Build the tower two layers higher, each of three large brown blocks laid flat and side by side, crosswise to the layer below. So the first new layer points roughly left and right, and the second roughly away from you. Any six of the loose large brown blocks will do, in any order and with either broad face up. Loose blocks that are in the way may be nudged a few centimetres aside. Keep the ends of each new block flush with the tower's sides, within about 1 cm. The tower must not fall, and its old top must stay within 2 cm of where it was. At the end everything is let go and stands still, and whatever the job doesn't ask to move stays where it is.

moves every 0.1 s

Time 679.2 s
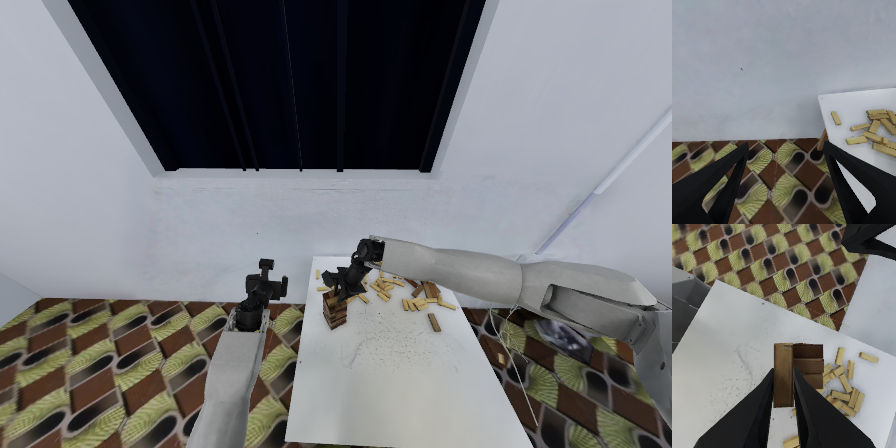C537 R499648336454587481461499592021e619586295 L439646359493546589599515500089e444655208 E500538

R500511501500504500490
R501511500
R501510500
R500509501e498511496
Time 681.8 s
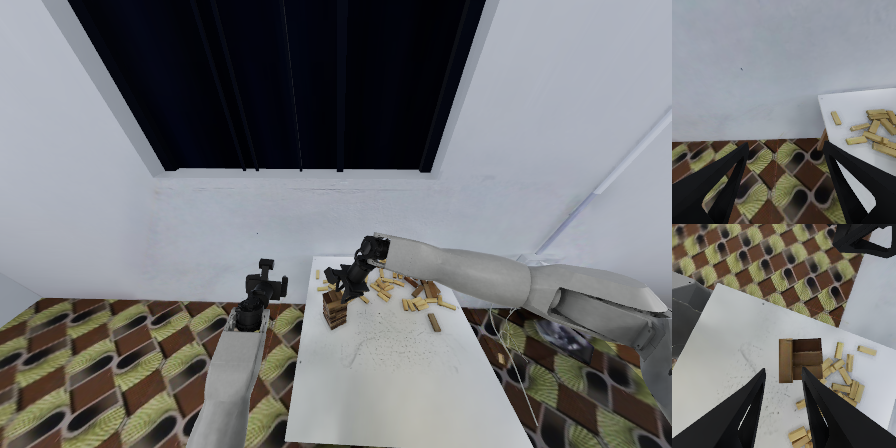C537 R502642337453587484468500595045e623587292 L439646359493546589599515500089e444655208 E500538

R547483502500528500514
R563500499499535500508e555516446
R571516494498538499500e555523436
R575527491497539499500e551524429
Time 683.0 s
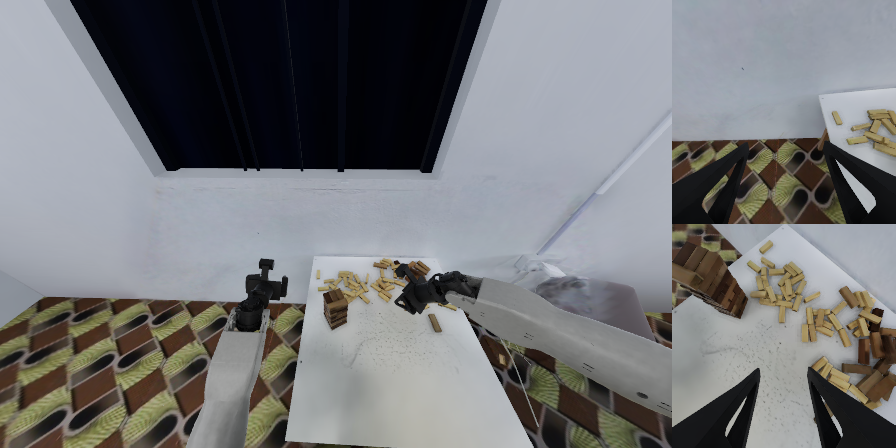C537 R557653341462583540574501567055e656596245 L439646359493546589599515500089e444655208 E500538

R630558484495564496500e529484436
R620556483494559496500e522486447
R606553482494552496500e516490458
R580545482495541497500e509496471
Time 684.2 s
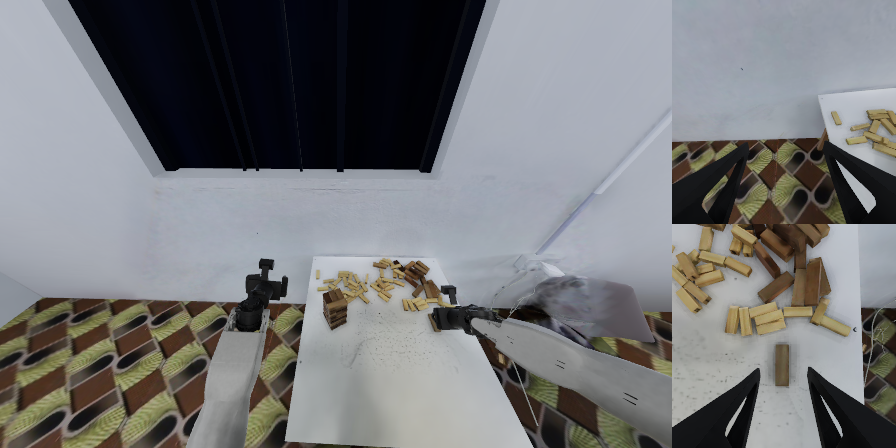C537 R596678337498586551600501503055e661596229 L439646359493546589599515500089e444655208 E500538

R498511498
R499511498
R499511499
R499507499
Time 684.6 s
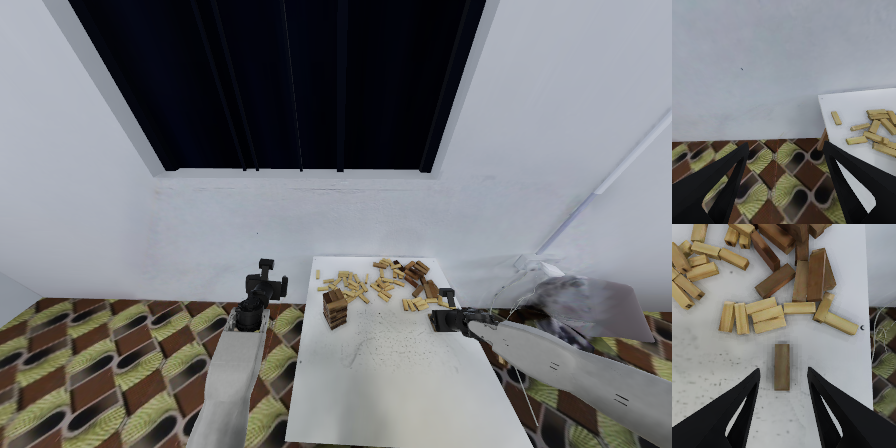C537 R596681337498586551600501503055e660598229 L439646359493546589599515500089e444655208 E500538

R499503499
hold
hold
R497504500500501500484
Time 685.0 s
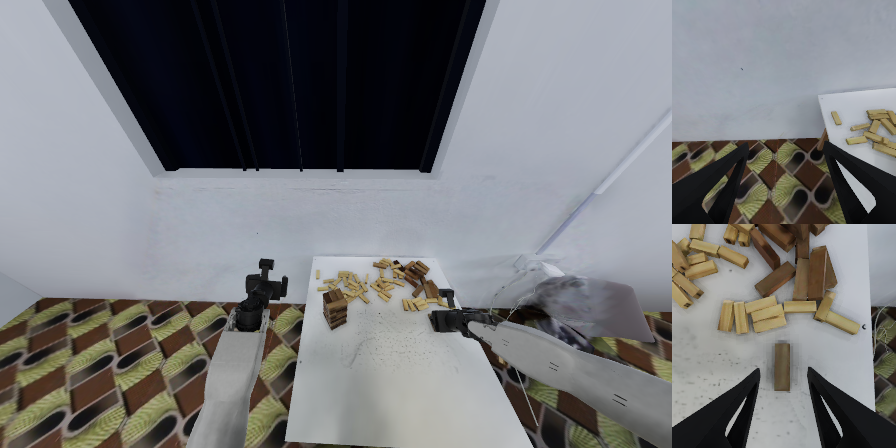C537 R596682337498586551600501503051e660598229 L439646359493546589599515500089e444655208 E500538

R496508500500502500484
R497511500500501500491
R498512498
R500511499
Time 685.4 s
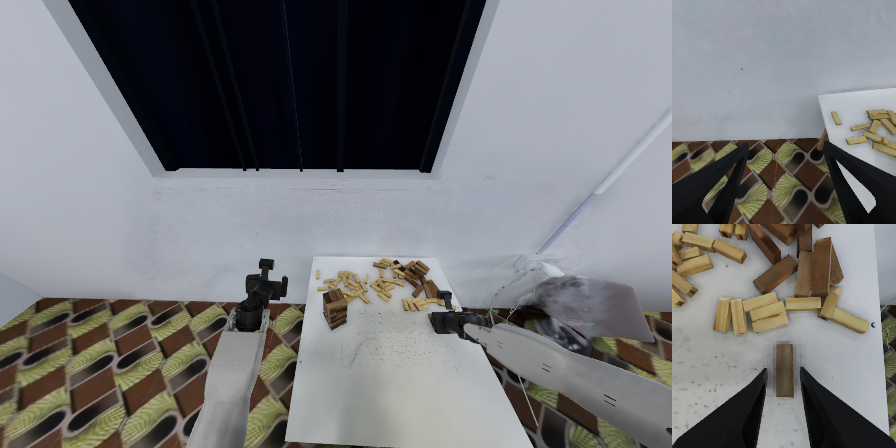C537 R595685337499586551600501502038e658600229 L439646359493546589599515500089e444655208 E500538

R500510499
R499510499
R499510499
R499507499499500500462
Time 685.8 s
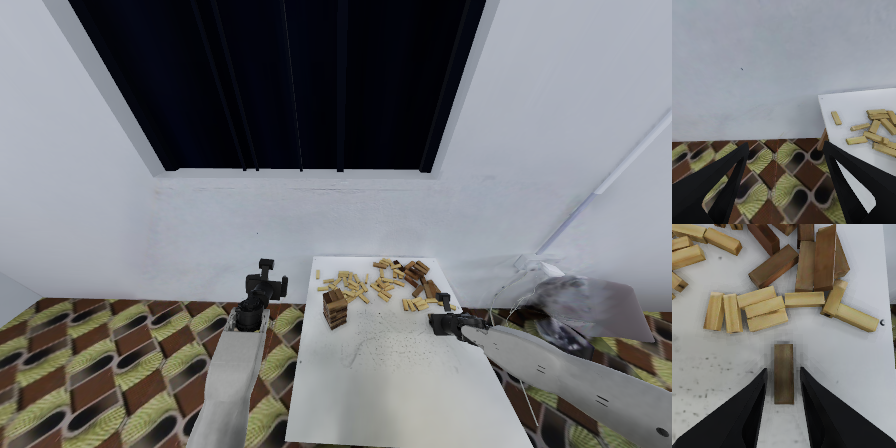C537 R595689337499586551600500501030e657602229 L439646359493546589599515500089e444655208 E500538

R499503499499500500462
R499501499500500500478
R500501500500500500479
R500501499500500500479
R500501499500500500479
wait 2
R503496499
R506492499
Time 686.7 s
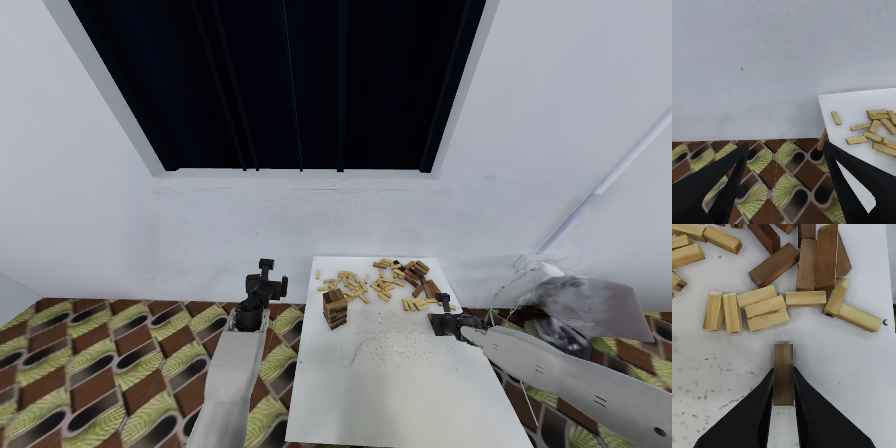C537 R596689337499586551600501501021e657602229 L439646359493546589599515500089e444655208 E500538

R506485499
R506479499
R502469501
R501464502
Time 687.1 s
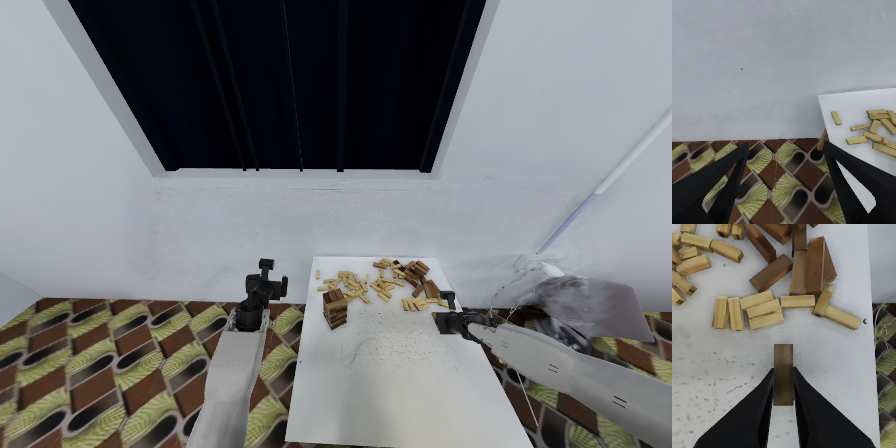C537 R597682335499587550600501501021e660598228 L439646359493546589599515500089e444655208 E500538

R486459504500489499490
R472456508500479499490
R456457511501475500490
R448462512502474500490
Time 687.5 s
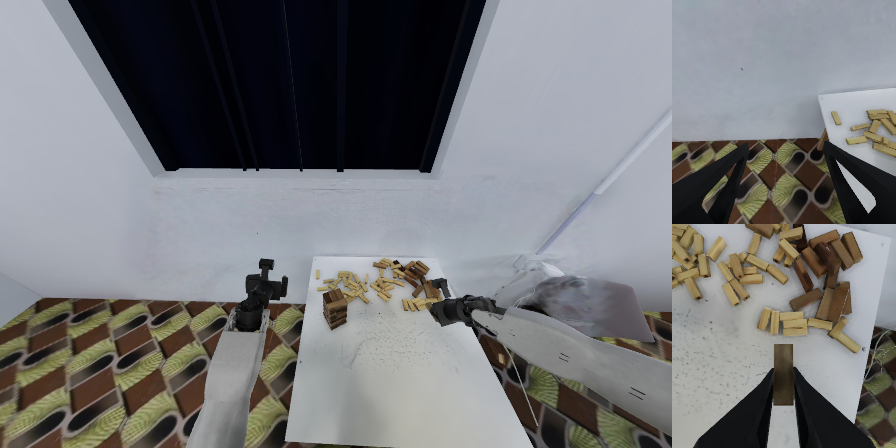C537 R585667338486587547596500529021e661594232 L439646359493546589599515500089e444655208 E500538

R441467511501471501490
R438470510500469501490
R441467514502469501490
R441464516503469501490
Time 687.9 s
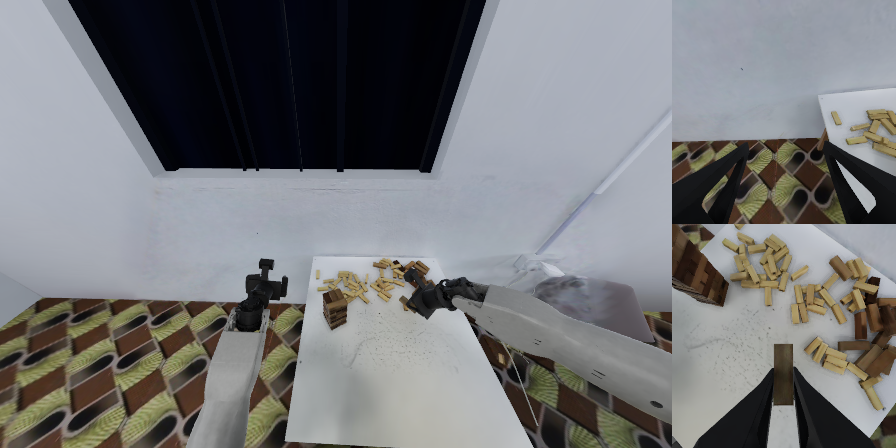C537 R561657339466587536574502567021e656596244 L439646359493546589599515500089e444655208 E500538

R440463516502468500490e483483556
R436462516502465499490e478475565
R426459515502460499490e471469575
R415454518502454499490e461464587
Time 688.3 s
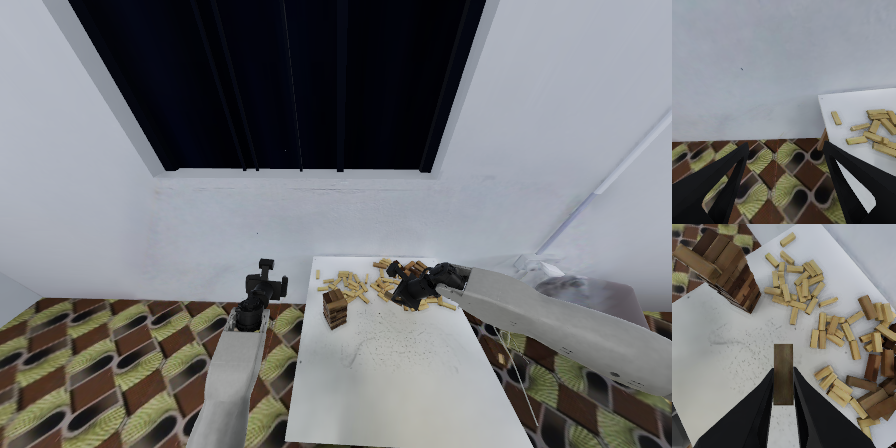C537 R547652341457587526555503583021e652593256 L439646359493546589599515500089e444655208 E500538

R403453518502447499490e448458599
R392453519502441499490e435453608
R388458518503437497490e423451611
R385463518503434496490e410452612
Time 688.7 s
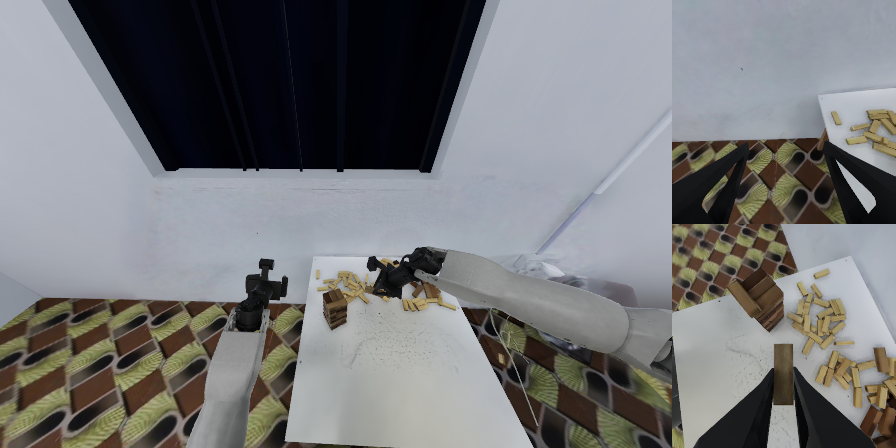C537 R529646344448584512528503596021e643589272 L439646359493546589599515500089e444655208 E500538

R392470516503437495490e407457603
R400476515504442494490e406463593
R417483512504449494490e415469577
R434489509503456493490e424476561
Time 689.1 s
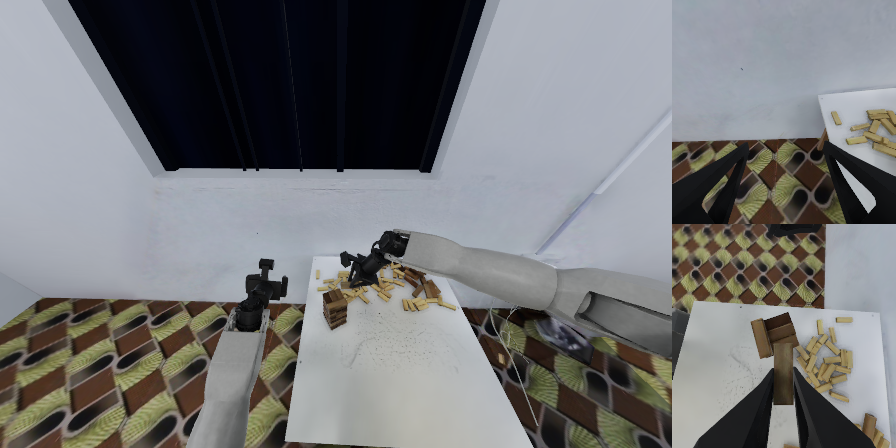C537 R509642347446584493489501599021e627585290 L439646359493546589599515500089e444655208 E500538

R451495507503466494490e440484545
R466499506503476495490e455492530
R480503504502487498490e473499515
R491505502501497500490
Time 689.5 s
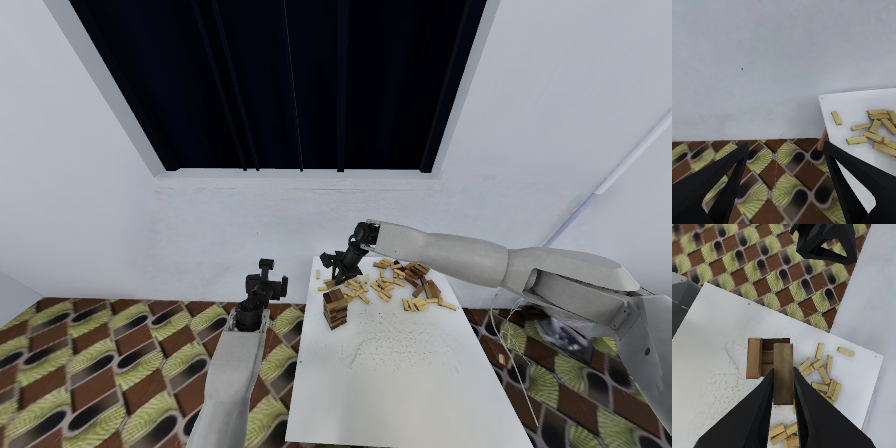C537 R497642349454587482463499593021e613582300 L438646359493546589599515500089e444655208 E500538

R502509502
R503511502
R501511500
R500509500
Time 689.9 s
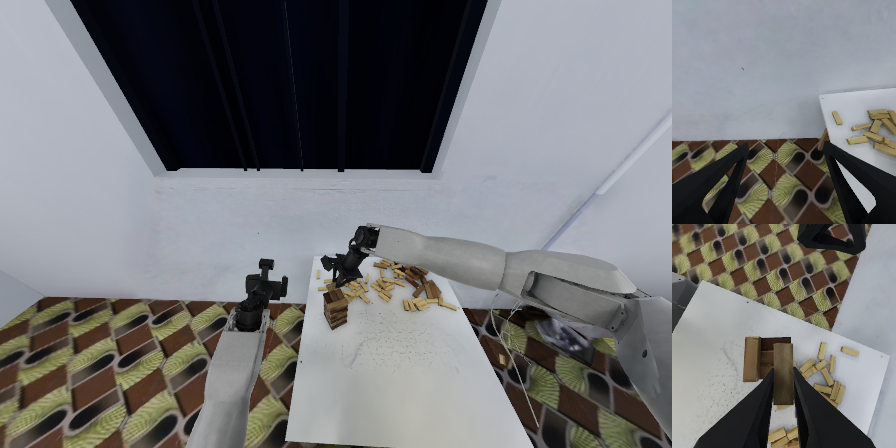C537 R498646349454587482464500593021e613584299 L439646359493546589599515500089e444655208 E500538

R500505501e498509497
R500502501e499507498
hold
hold
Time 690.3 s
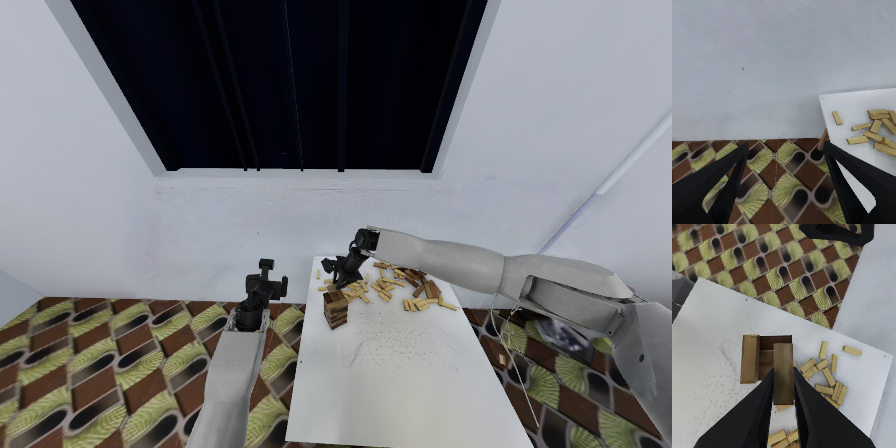C537 R498648349454587482464500593021e613586299 L439646359493546589599515500089e444655208 E500538

R500498501
R500498502
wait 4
R494504499
R488509498500501500490
R489510498
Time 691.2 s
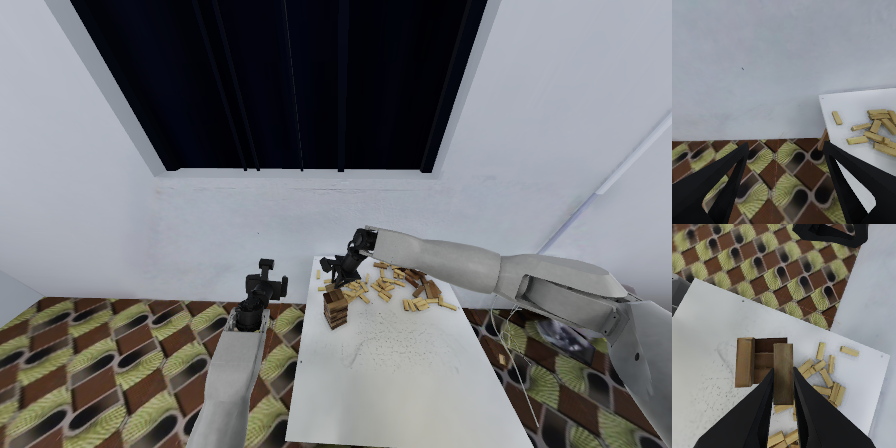C537 R496648350453587483465499594021e611587299 L439646359493546589599515500089e444655208 E500538

R494511497
R499512498
R501512500
R500507500
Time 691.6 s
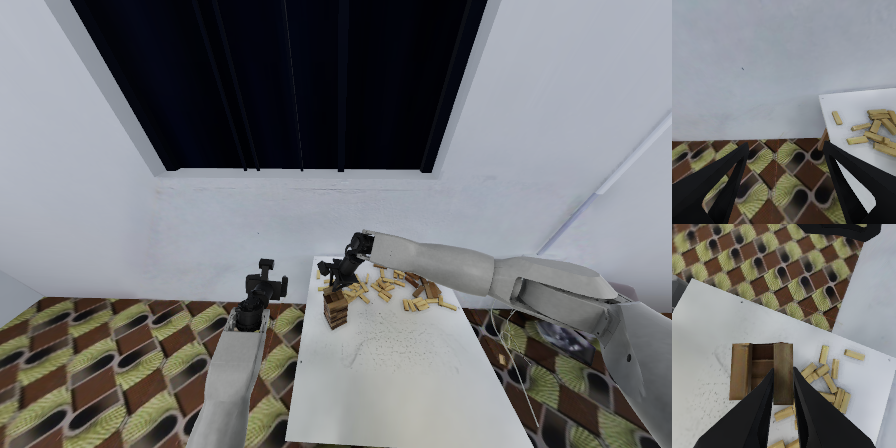C537 R495652349453587483465500594021e610588299 L439646359493546589599515500089e444655208 E500538

R500504499e499506497
Re500505498
R500502498
hold
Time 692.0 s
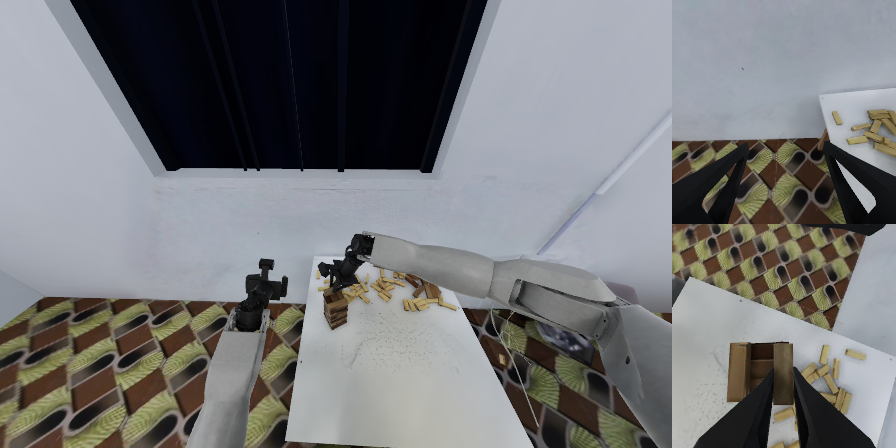C537 R495653349453587483465500594021e610590299 L439646359493546589599515500089e444655208 E500538

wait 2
R500502499
R500503500
R500503500
R500504500
R500502500500500500522
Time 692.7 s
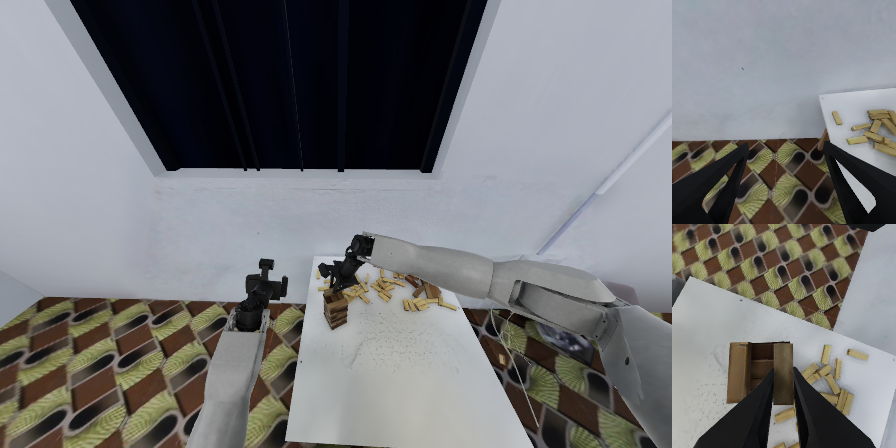C537 R495654349454587483465500594022e610590298 L439646359493546589599515500089e444655208 E500538

R500501500500500500522
R499500501500500500519
hold
hold
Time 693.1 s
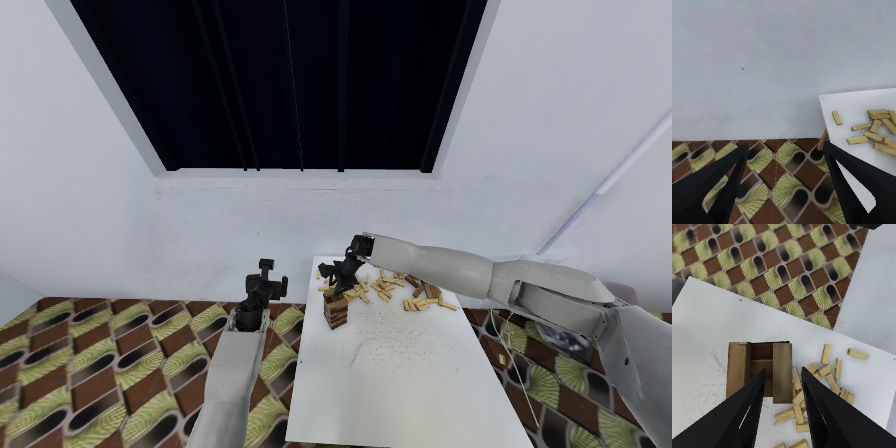C537 R495654349454587483465500594041e610590298 L439646359493546589599515500089e444655208 E500538

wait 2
R501495501
R503491501
R504484502
R504479503
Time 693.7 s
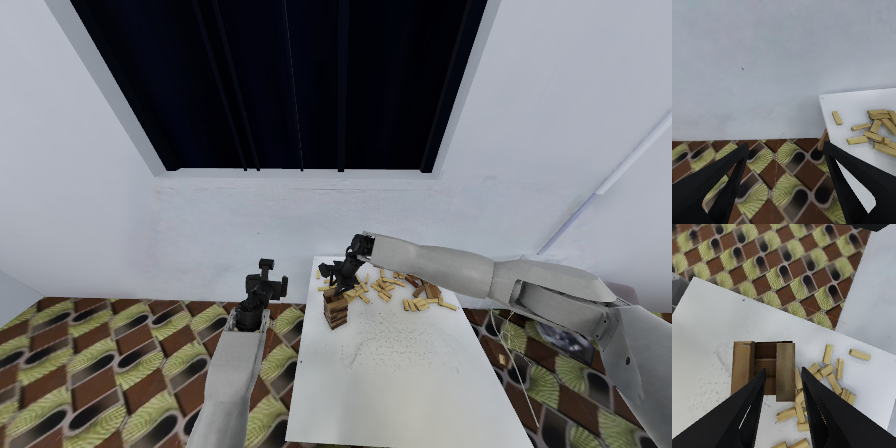C537 R496653348454587481464501593041e610589298 L439646359493546589599515500089e444655208 E500538

R507469505
R510463506501501500500
R533471510502504496540
R552482515503507492540
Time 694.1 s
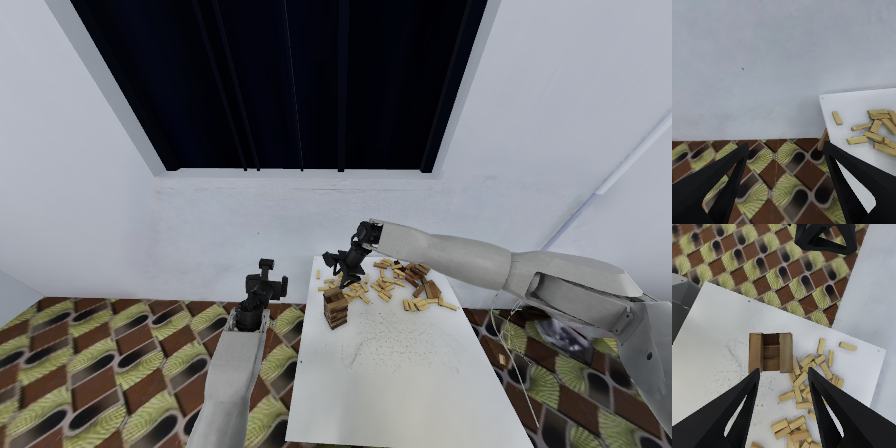C537 R502641350456588483467501594066e616583298 L439646359493546589599515500089e444655208 E500538

R567496517503509490533e536489483
R571506518503509489513e534494480
R568515514502508490505
R566519512501507491500
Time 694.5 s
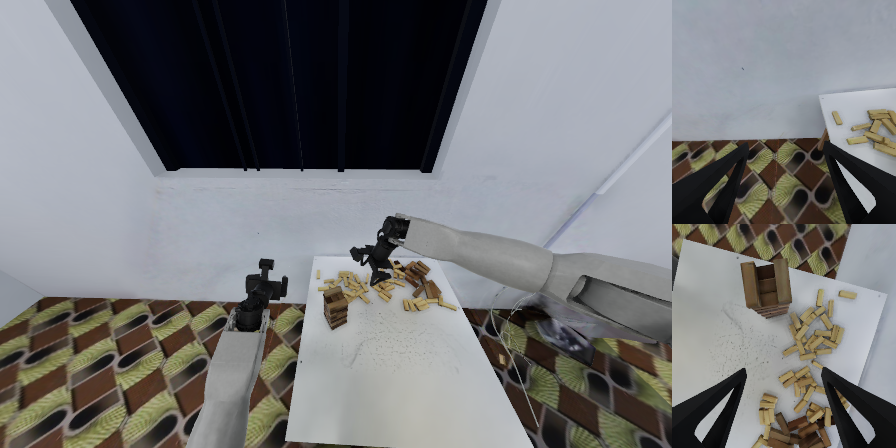C537 R529643357468594491477501597088e628579291 L439646359493546589599515500089e444655208 E500538

R565519512500506491500
R565517514501507492500
R565516517502507491500
R567516516502507491500e518502483
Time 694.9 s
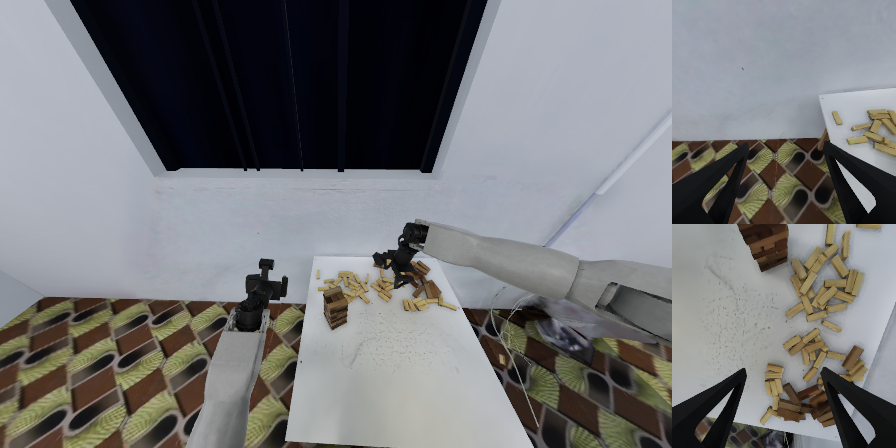C537 R554651361480598494486503599088e636578285 L439646359493546589599515500089e444655208 E500538

R566516516502507491500e515505483
R564519514501508491500
R565524510500508490500
R564523510500507491500
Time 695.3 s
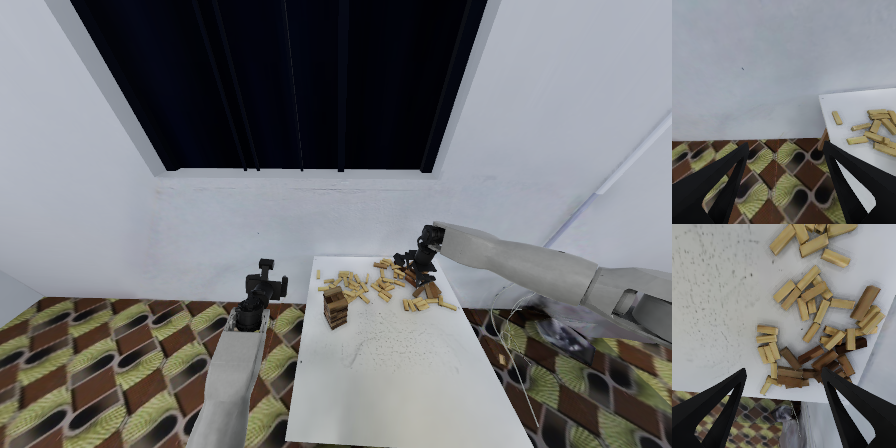C537 R579658367492600497496502600088e641579280 L439646359493546589599515500089e444655208 E500538

R562519512501506492500
R561517513501506492500e506508490
R550517510501505493500e503511492
R539520504500505495500
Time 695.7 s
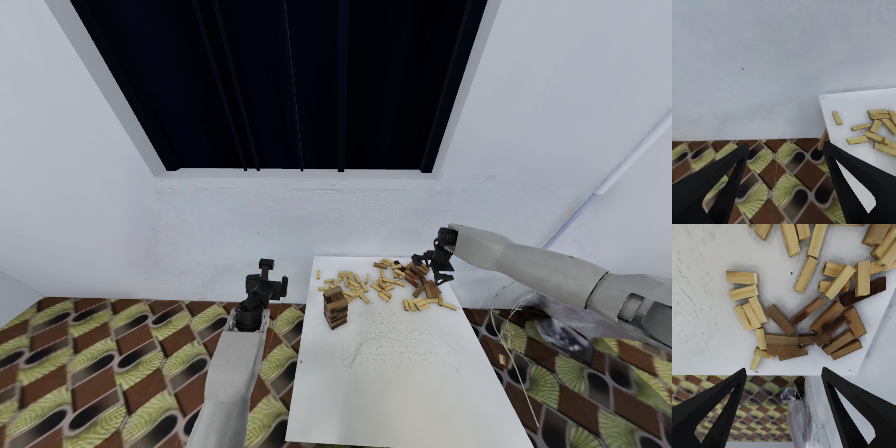C537 R602665372503600499504501600088e643581277 L439646359493546589599515500089e444655208 E500538

R527519501500503496500
R519516502500502496500
R511513502
R504512502
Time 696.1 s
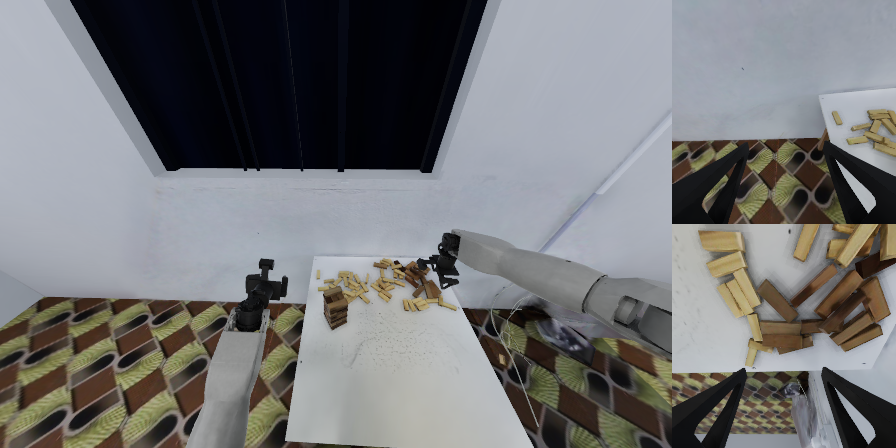C537 R608670372506600499507501600088e643583277 L439646359493546589599515500089e444655208 E500538

R501511501
R500512500
R500511500e497510498
R499511499e497510498
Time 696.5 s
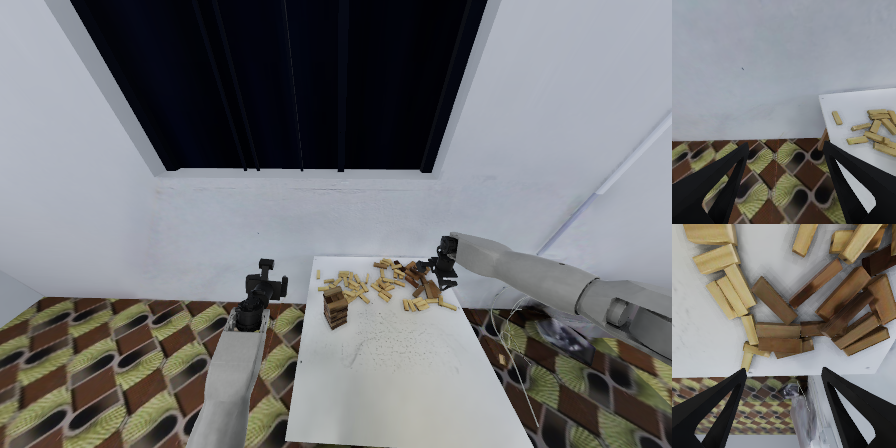C537 R609674373507600499507500600088e641585277 L439646359493546589599515500089e444655208 E500538

R499513497
R500512498
R500511500
R500511500
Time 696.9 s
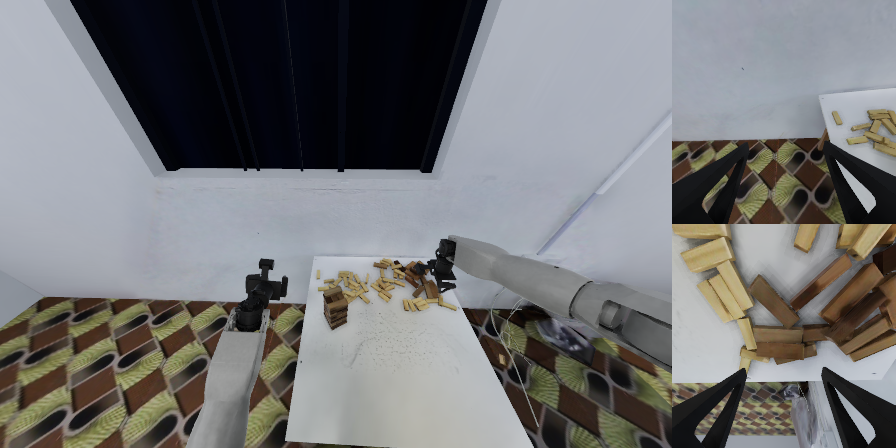C537 R609678373507600499507501600088e640587277 L439646359493546589599515500089e444655208 E500538

R499507499
R499504499
hold
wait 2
R499502499501501500500
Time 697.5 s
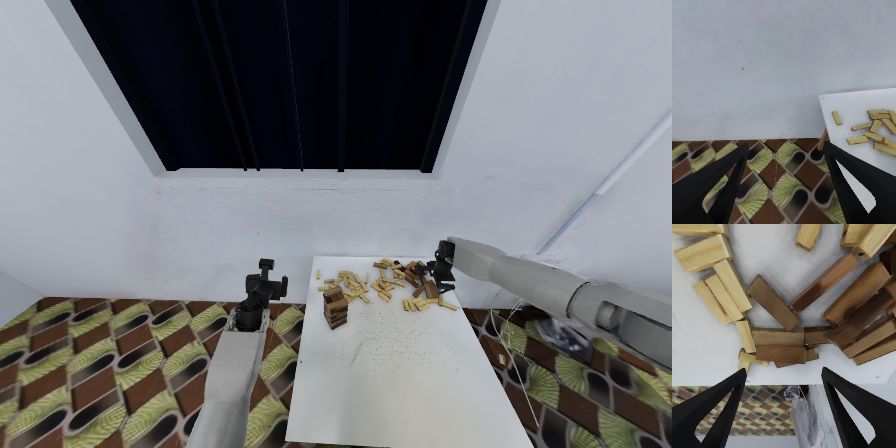C537 R609680373507600499507500600088e640588277 L439646359493546589599515500089e444655208 E500538

R498505497
R499508495500502500500
R499507495
R500507497
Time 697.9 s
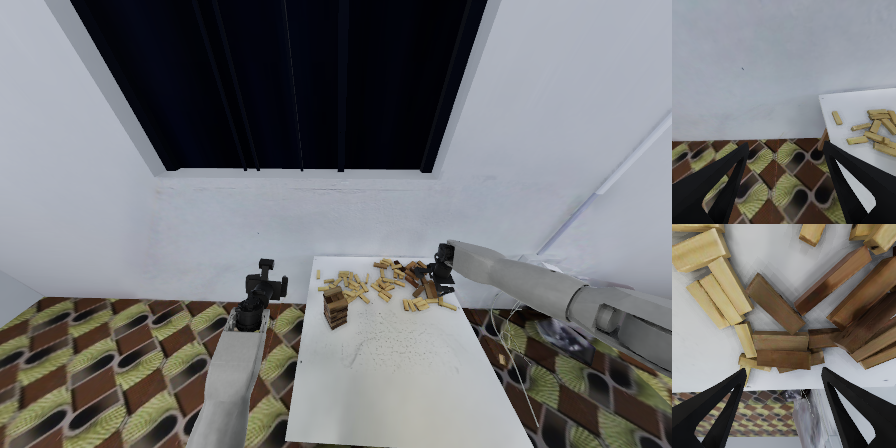C537 R609682371507600499508500600088e640589277 L439646359493546589599515500089e444655208 E500538

R500507499
R500506500
R498506500
R500507500
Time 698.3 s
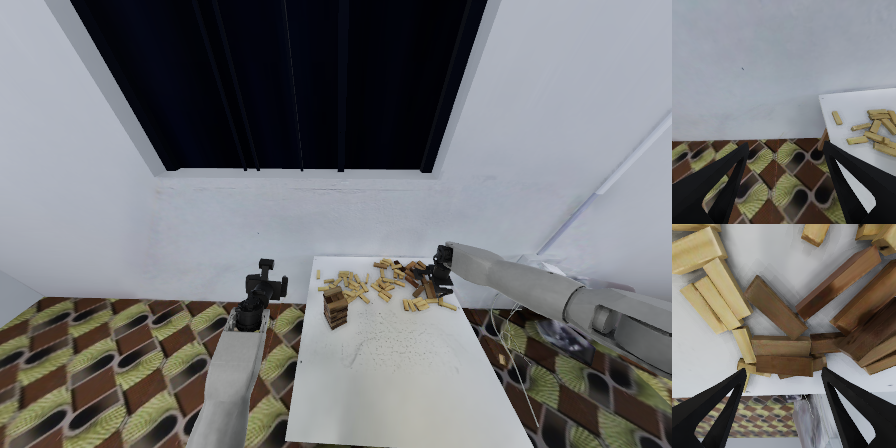C537 R608684371507600499508500600088e639590277 L439646359493546589599515500089e444655208 E500538

R500506500
R500507500
R499507500
R499506500
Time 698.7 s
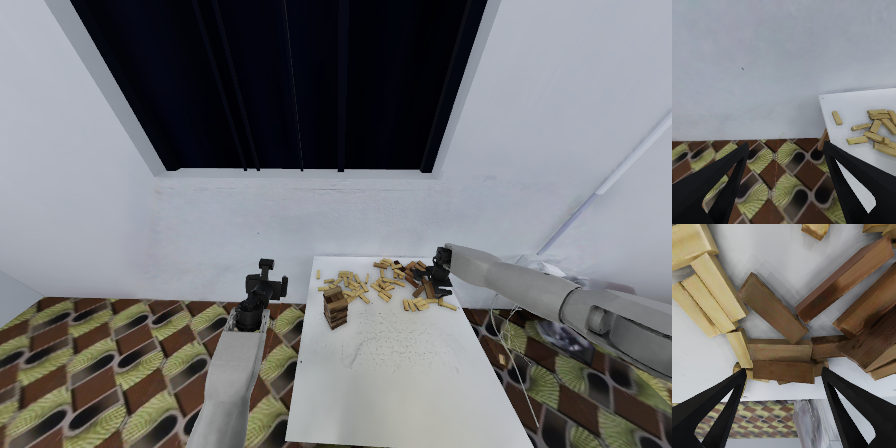C537 R608687371507600499509500600088e638591277 L439646359493546589599515500089e444655208 E500538

R499504499501500500460
R500502500501500500460
R501501499500500500460
R500501499499500500460
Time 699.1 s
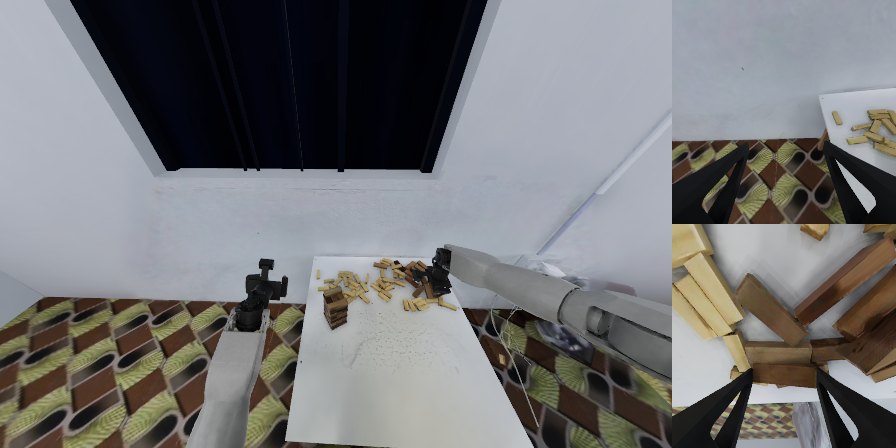C537 R608688372507600500508499600071e638592277 L439646359493546589599515500089e444655208 E500538

R500500499500500500460
R500500499500500500460
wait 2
R504495498
R508491498499501500490
R509484498
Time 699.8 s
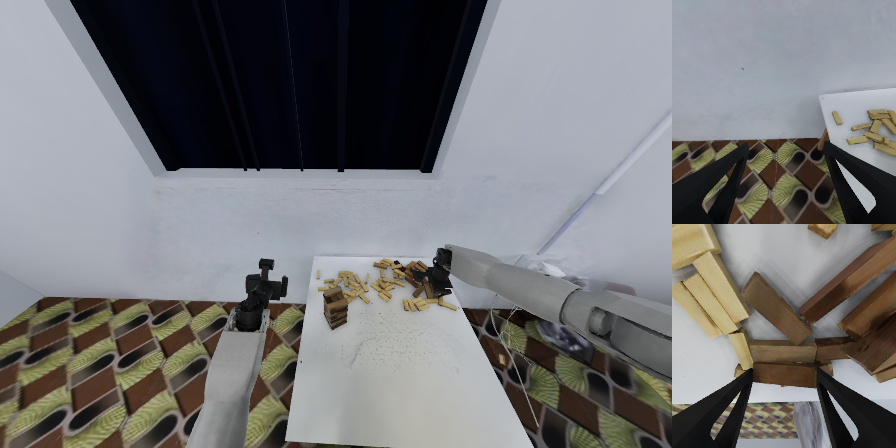C537 R609687370507600499509501600071e639591276 L439646359493546589599515500089e444655208 E500538

R508479500
R503466502
R499458503
R480455499500488502490
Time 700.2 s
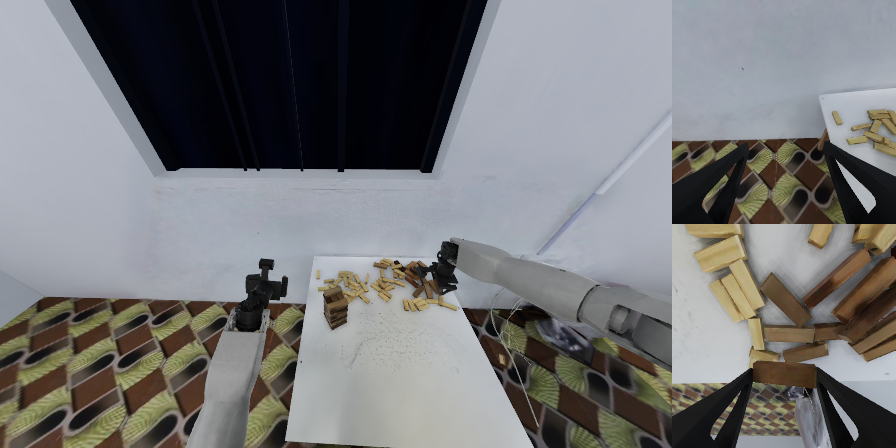C537 R608676369506600497506502600071e642586275 L439646359493546589599515500089e444655208 E500538

R465455495500476504490
R448461491500472506490
R439469487499472506490
R437475485499470505490e492500509
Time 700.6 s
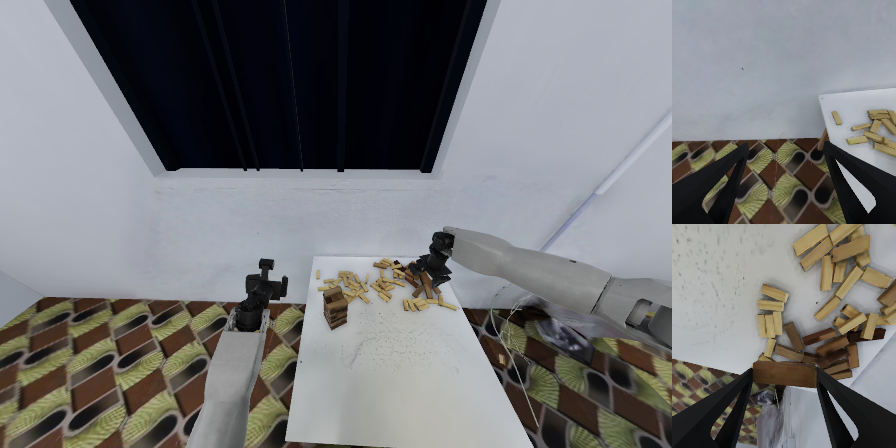C537 R589661365500600497468503595071e644581277 L439646359493546589599515500089e444655208 E500538

R435476485499468504490e488502512
R433477484498468504490
R433478482497467503490
R434476485496467502490
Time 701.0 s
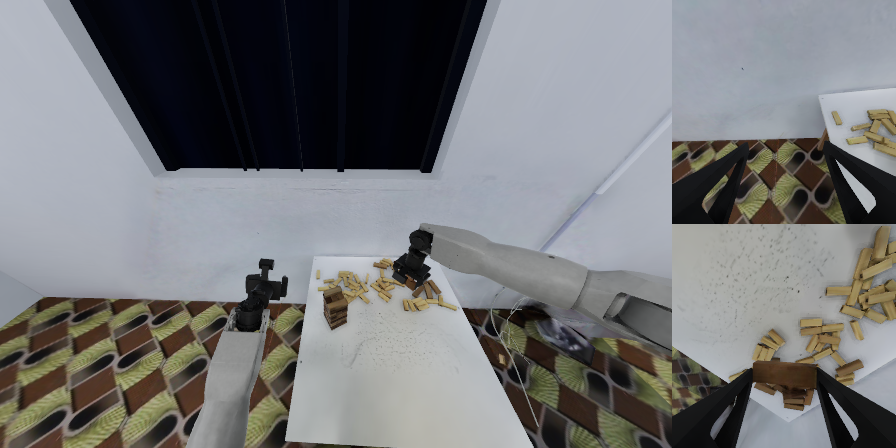C537 R564654357497600491429504570071e637581283 L439646359493546589599515500089e444655208 E500538

R433472487496468502490
R432472488496470502490
R431474485496471502490
R431477485495470501490
